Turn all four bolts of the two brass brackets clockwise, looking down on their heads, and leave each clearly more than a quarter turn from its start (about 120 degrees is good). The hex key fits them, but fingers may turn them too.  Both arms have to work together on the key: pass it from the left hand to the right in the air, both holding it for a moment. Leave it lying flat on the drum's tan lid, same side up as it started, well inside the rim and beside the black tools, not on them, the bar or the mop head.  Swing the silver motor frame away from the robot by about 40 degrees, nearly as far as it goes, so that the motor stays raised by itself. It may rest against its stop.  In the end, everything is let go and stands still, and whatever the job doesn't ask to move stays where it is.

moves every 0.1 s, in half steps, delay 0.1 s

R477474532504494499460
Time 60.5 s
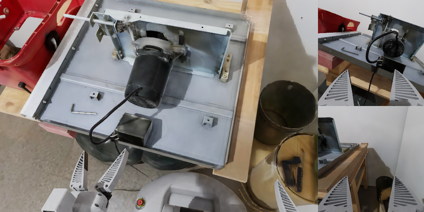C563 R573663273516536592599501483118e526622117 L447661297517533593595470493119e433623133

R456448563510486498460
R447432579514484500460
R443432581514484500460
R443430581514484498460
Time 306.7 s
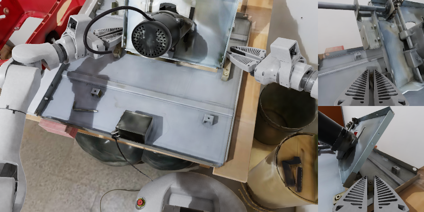C563 R540663378436536568573500568015e586636235 L453662405562544565573499431012e397612264

hold
L502500502500500500493
L502500502500500500492
L502500500502500502495
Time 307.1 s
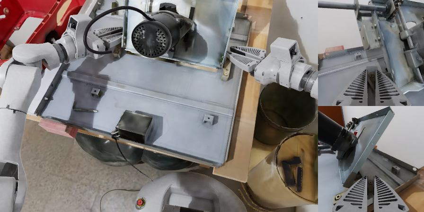C563 R540663378436536568573500568015e586636235 L453662406562544565573499432016e397612265

hold
hold
hold
hold
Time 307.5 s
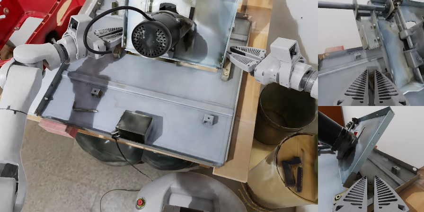C563 R540663378436536568573500568015e586636235 L454662406562544566573500432014e397613264

L498502500
L498504498
L498504498
L498504498
L498504498
L498504498498500500495
L498504500498500500495
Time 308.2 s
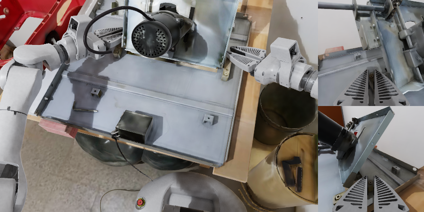C563 R540663378436536568573500568015e586636235 L454662405562543566573500431013e397613264

L498504500498500500495
L498504498498500498495
L500504498498500500495
L500504498500500500495
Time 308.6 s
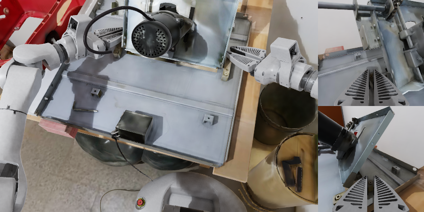C563 R540663378436536568573500568015e586636235 L454662406562543566573500431010e397613264

L498504498500500500506
L500504498
L500504498
L500504498
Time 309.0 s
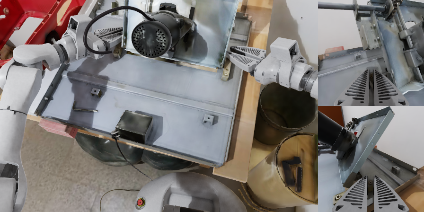C563 R540663378436536568573500568015e586636235 L454662406562543566573500431010e397613264

L500504498
L498504498
L498504498
L500504498
L500504498
L500504498498502500500
L500504498498506500500
L500504498498506500500
L500504500498508500500
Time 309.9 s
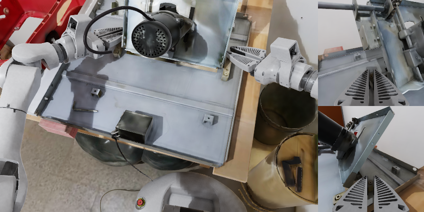C563 R540663378436536568573500568015e586636235 L454662406563543564571500430010e398611266

L500504498500510500500
L500504498500508500500
L500504498498508500500
L500504498498508500500
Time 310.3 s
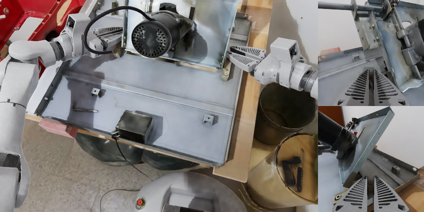C563 R540663378436536568573500568015e586636235 L454662405567543561567500426010e400608269

L500504500498508500500
L500504498
L500504500e519480517
L498506498
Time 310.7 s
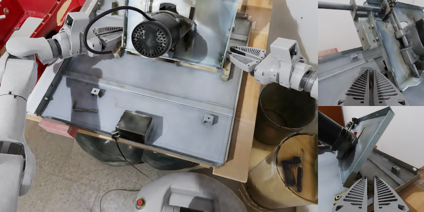C563 R540663378436536568573500568015e586636235 L454662405570543557564500423008e405603274

L494504499498502502506e509494506
L495506497e511500506
L502510502
L500508502
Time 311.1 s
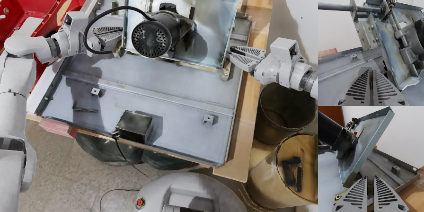C563 R540663378436536568573500568015e586636235 L454661405571543556563500422007e406601275

L500508502
L500508502
L500508502
L500508502500498500514
L500508502500498500507
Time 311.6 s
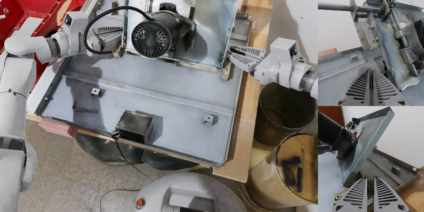C563 R540663378436536568573500568015e586636235 L454661405570543556563500422009e406601275

L500508498
L500506498
L500506498
L500506498
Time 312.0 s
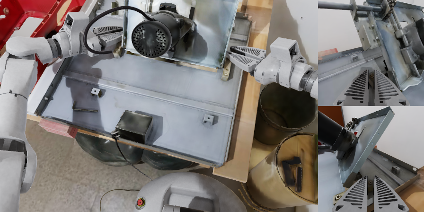C563 R540663378436536568573500568015e586636235 L454662406570543557563500422014e406602274

L500504498
L500502498498496500500
L498500498498492500500e464538468
L497502496498490500500
L499506494498486500500
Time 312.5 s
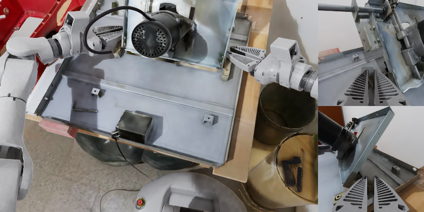C563 R540663378436536568573500568015e586636235 L454661406568543559565500424014e403605271

L501506496500484500500
L501512492498486500500
L501510492498486500500
L501506496500484500500
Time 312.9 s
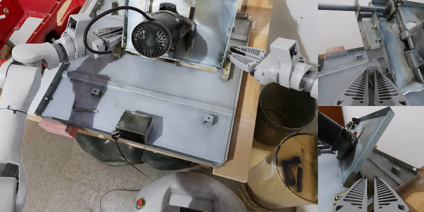C563 R540663378436536568573500568015e586636235 L453661406560544567574500433014e397614264

L503508495498484500500
L505508493498488500500
L505508495498490498500
L505508495498492498500
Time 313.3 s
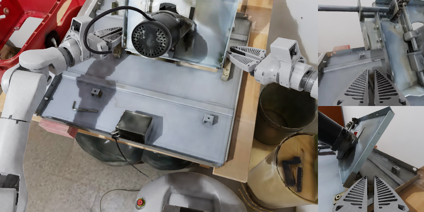C563 R540663378436536568573500568015e586636235 L452661406553544572580501440014e395618260

L505510495498494500500
L505508495
L506508497
L506508497498500498495
